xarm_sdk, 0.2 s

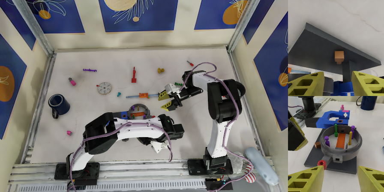R 285 -95 122, -24 92 -32, 97 25 -2, 39. L 157 1 70, 37 38 -85, -72 69 0, 32. Camera -175 -7 977, 51 0 -86, -3 -100 -1
right.set_servo_cartesian([284.8, -95.0, 121.9, -177.1, -71.5, 101.9])
right.set_gripper_position(355)
left.set_servo_cartesian([156.8, 1.5, 69.9, -179.8, 32.3, -133.8])
left.set_gripper_position(292)

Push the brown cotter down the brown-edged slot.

right.set_gripper_position(363)
left.set_servo_cartesian([160.2, 6.1, 71.3, -180.1, 36.2, -135.0])
left.set_gripper_position(300)
